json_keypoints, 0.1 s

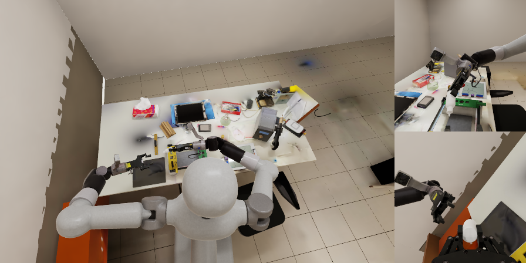R 373 199 235, -9 99 -10, 60 -3 -80, 21. L 299 323 248, 36 -92 -14, -93 -36 0, 43. Camera -80 33 1331, 46 1 -89, 0 -100 -1
{"right": {"points": [383.6, 80.5, 247.3, 360.5, 200.0, 251.7, 385.3, 198.8, 218.6]}, "left": {"points": [256.7, 433.9, 265.3, 270.1, 311.8, 248.1, 328.7, 334.3, 248.0]}}

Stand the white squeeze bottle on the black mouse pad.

{"right": {"points": [371.0, 74.8, 231.7, 356.7, 191.7, 260.5, 372.4, 196.0, 229.8]}, "left": {"points": [264.0, 404.9, 252.5, 282.1, 282.2, 259.8, 341.0, 307.4, 255.9]}}
